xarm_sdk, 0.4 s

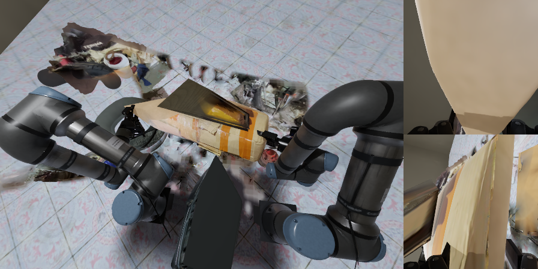R 395 -197 311, 44 84 -30, 3 -35 -94, 68. L 492 513 310, 97 9 -22, -22 -2 -98, 53. Camera 84 5 1017, 37 11 -92, 12 -99 -7
right.set_servo_cartesian([394.5, -197.2, 311.3, -108.0, -10.3, -24.2])
right.set_gripper_position(658)
left.set_servo_cartesian([491.7, 513.4, 310.2, -102.8, 0.1, -84.6])
left.set_gripper_position(519)

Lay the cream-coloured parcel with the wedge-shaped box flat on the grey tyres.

right.set_servo_cartesian([408.5, -168.7, 311.9, -107.6, -10.8, -22.1])
right.set_gripper_position(267)
left.set_servo_cartesian([476.1, 543.8, 311.7, -102.9, 0.2, -82.6])
left.set_gripper_position(143)
